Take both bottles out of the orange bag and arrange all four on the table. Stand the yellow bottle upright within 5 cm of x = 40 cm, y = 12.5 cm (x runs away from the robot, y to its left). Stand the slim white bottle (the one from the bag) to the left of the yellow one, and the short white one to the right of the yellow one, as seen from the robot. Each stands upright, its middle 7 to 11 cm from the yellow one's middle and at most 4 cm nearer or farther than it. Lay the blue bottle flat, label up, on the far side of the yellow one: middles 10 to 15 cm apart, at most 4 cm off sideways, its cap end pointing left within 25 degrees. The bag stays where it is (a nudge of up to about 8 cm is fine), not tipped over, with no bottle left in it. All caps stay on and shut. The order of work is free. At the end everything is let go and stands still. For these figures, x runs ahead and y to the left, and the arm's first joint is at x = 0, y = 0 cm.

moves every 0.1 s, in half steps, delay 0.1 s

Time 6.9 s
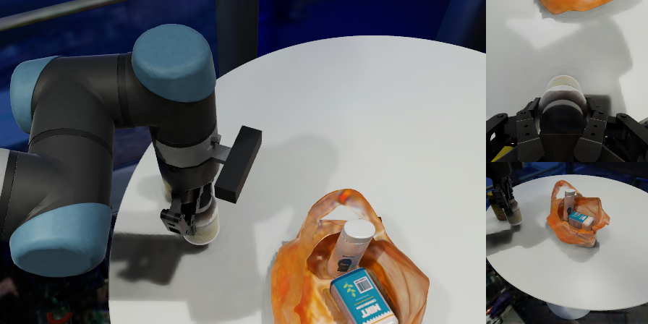C556 R488665338500600500466500406052

R499530498
R499530498
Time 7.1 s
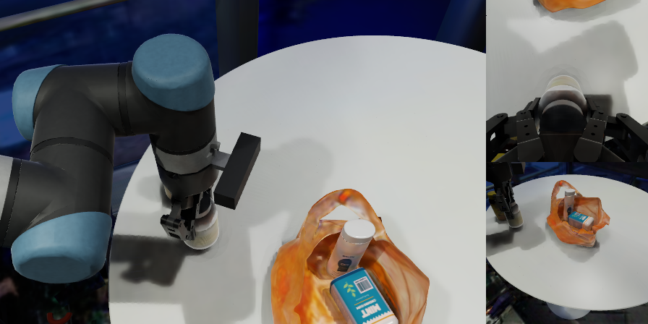C556 R488667338500600500466500406052

R497518499
R497512499
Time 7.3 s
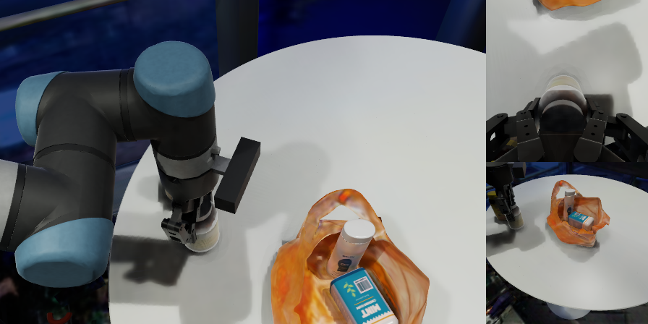C556 R488669338500600500466500406052

R497504499
R499504498
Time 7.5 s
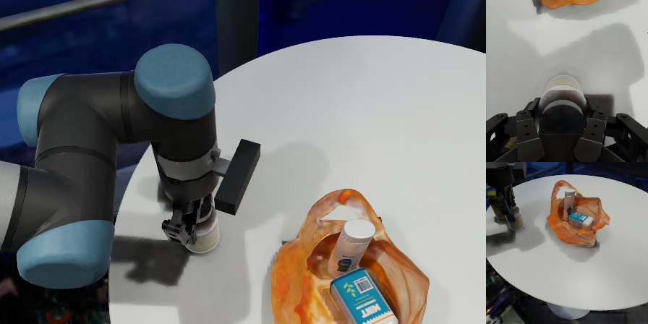C556 R488669338500600499466499406052

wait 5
R500500500502500499520
R500498500502500499520
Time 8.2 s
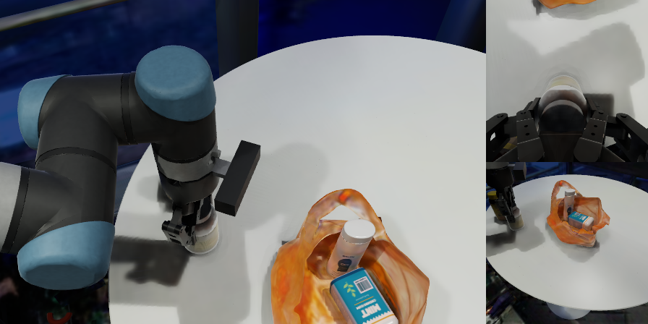C556 R488670338500600500466500406052

R503474501500500500520
R506448499500500500513
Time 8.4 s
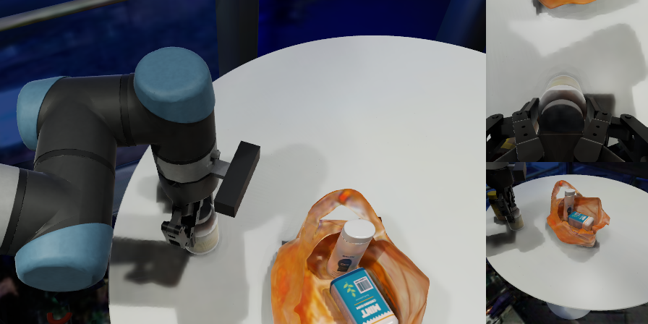C556 R488669338500600500466500406071

R537412492
R564394486
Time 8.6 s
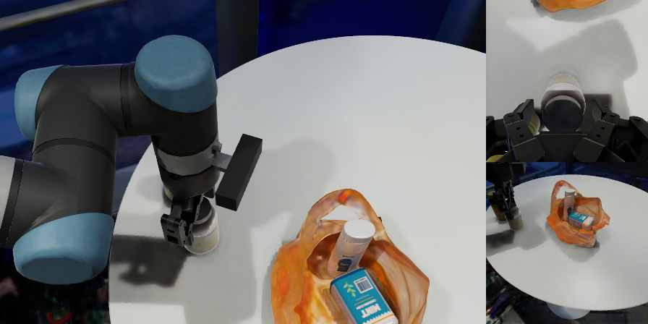C556 R489663337500600500466500406072

R603398479500490500500
R621416473500482500500
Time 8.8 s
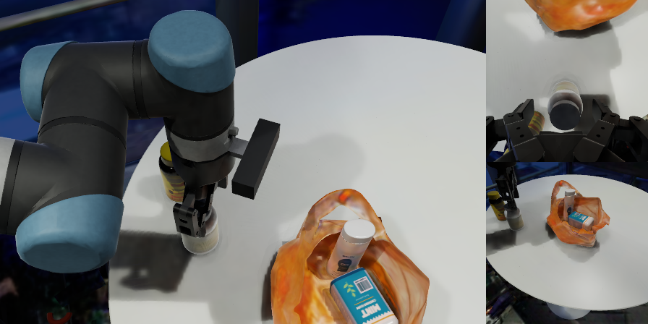C556 R497652336500600500466500406072

R639442468500464500500
R642454466502454499500
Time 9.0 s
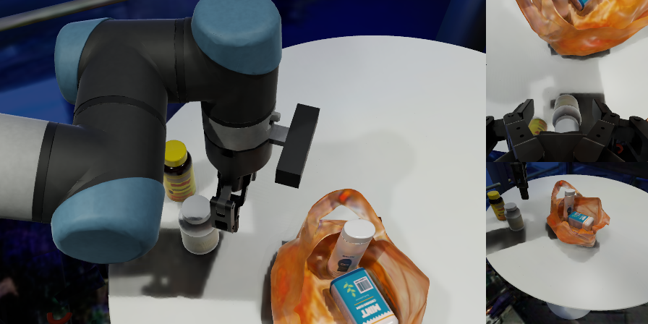C556 R509647333500600500475500403072

R635468470502448499500
R627472472502454499500
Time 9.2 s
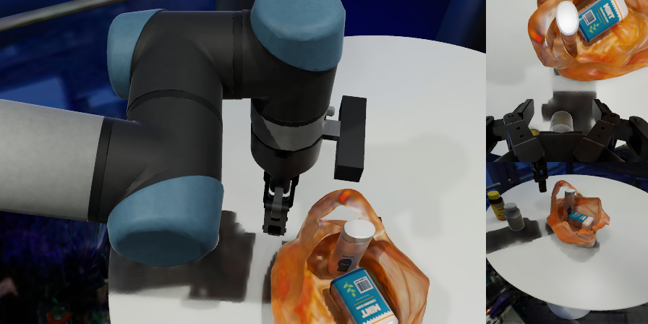C556 R522644330500600500492500400072

R604478476500464500500
R590482480500472500500
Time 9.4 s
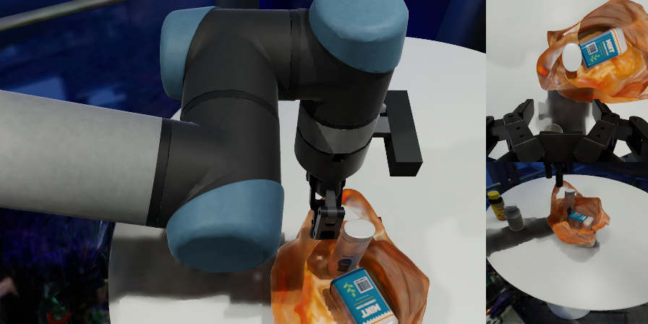C556 R532641328500600500504500400072

R561490485500484500500
R547496489500490500500
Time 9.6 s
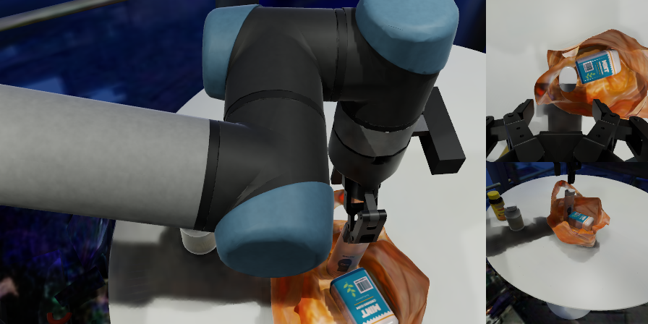C556 R539640326500600500511500401072

R522500494
R511498498
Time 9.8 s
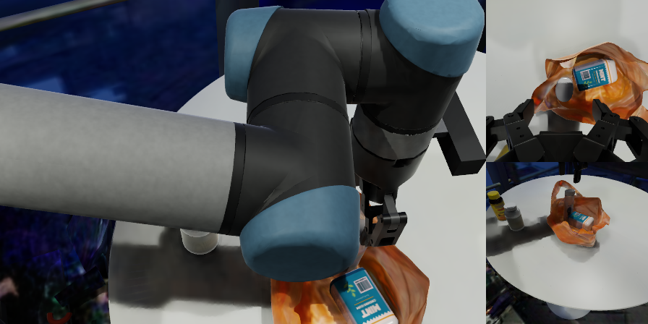C556 R541641325500600500512500401072

hold
hold
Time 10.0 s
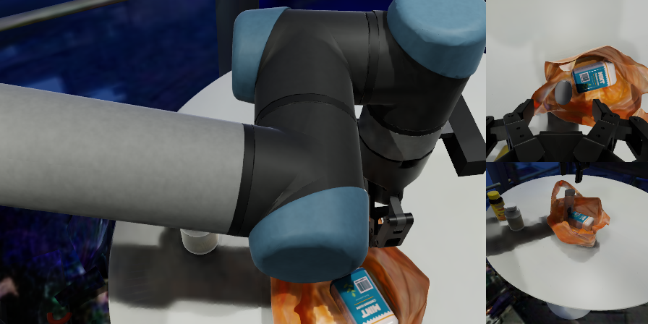C556 R541641325500600500512500401072

R503506501500504500470
R503514501500506500470
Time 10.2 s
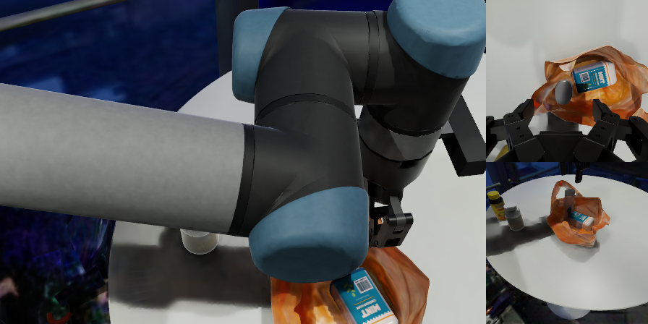C556 R541641325500600500512500401070

R503518501500508500472
R501520502500504500487
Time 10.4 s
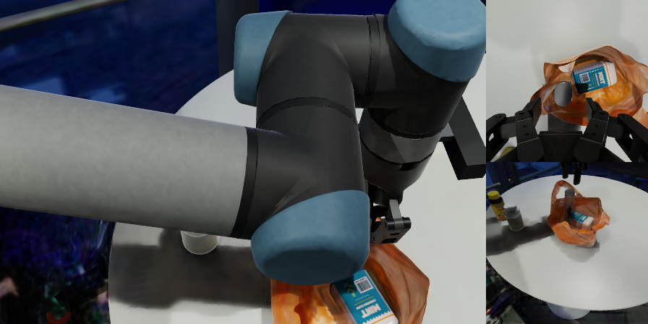C556 R542642325500600500510500400042

R501522502
R500524500
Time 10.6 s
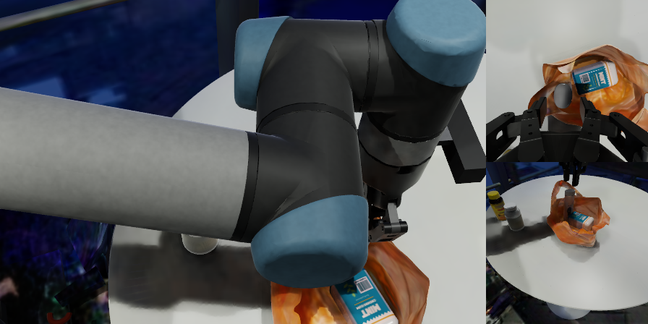C556 R542644325500600500509500400042

R498524501
R498524501
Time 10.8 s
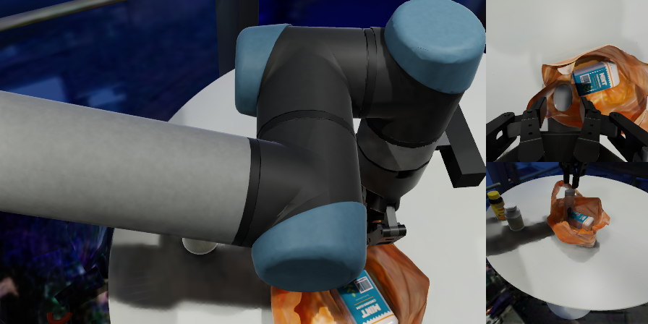C556 R542646325500600500509500400042

R498526501
R500526500
